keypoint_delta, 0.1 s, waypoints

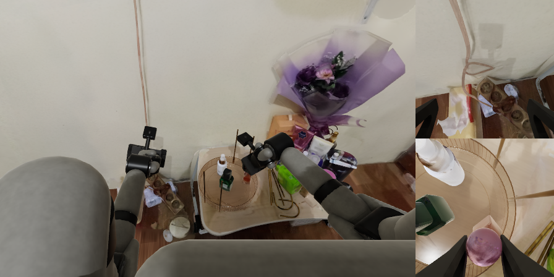R 153 644 470, -21 91 36, 85 -1 53, 33. L -237 627 524, -16 66 74, 97 25 -1, 89. Base. Camera 777, 0 72 70, 100 0 0

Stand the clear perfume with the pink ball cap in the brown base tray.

R498509500510498509485499493 L500499500500500500500501500 B499500500
